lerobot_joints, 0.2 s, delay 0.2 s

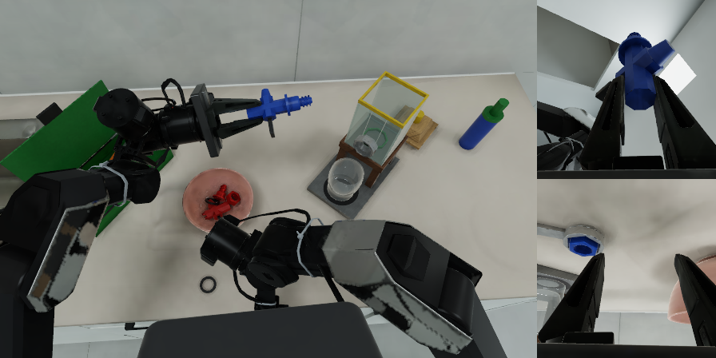R joints 57 127 -88 35 -32 -119, 292 -24 58, 41 -8 -91, 14 99 -2, 49. L joints -25 129 -88 -67 -65 -135, 436 -10 305, 2 -98 17, 52 16 84, 20. Camera 98 -2 722, 47 -4 -88, -9 -100 0
{"right_j1.pos": 57.2, "right_j2.pos": 127.3, "right_j3.pos": -87.8, "right_j4.pos": 34.9, "right_j5.pos": -32.2, "right_j6.pos": -118.9, "right_grip.pos": 47, "left_j1.pos": -24.5, "left_j2.pos": 129.4, "left_j3.pos": -87.9, "left_j4.pos": -67.0, "left_j5.pos": -64.9, "left_j6.pos": -135.2, "left_grip.pos": 19}

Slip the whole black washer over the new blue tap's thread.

{"right_j1.pos": 66.0, "right_j2.pos": 135.7, "right_j3.pos": -102.9, "right_j4.pos": 38.2, "right_j5.pos": -24.6, "right_j6.pos": -139.2, "right_grip.pos": 48, "left_j1.pos": -24.5, "left_j2.pos": 129.4, "left_j3.pos": -87.9, "left_j4.pos": -67.0, "left_j5.pos": -64.9, "left_j6.pos": -135.2, "left_grip.pos": 0}
